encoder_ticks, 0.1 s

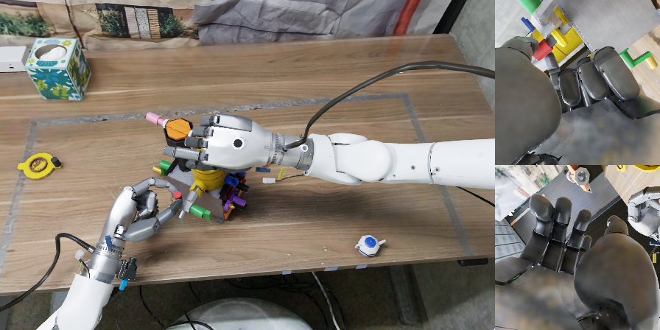R joints 27 -54 -121 -106 -53 -4 -52, 450 79 261, -6 82 -57, 3 57 82, 40, tips -71 138 237, -72 190 235, -92 134 186, -105 129 163, -107 127 139. L joints 70 37 27 -88 -7 -42 18, 425 101 155, 26 -95 -17, 96 27 -1, 12, tips -67 150 216, -67 174 217, -36 153 135, -15 153 131, 1 157 123. Camera 23 -17 876, 55 -3 -84, -5 -100 0
2354,1435,676,846,1446,2005,1458,40,-71,138,237,-72,190,235,-92,134,186,-105,129,163,-107,127,139,2846,2474,2358,1042,1972,1569,2250,12,-67,150,216,-67,174,217,-36,153,135,-15,153,131,1,157,123

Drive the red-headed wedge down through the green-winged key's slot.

2354,1435,676,846,1446,2005,1458,42,-71,139,237,-72,189,235,-92,134,186,-105,129,162,-107,127,139,2850,2478,2356,1031,1971,1583,2249,39,-73,139,219,-71,184,220,-36,153,135,-15,154,131,1,157,123
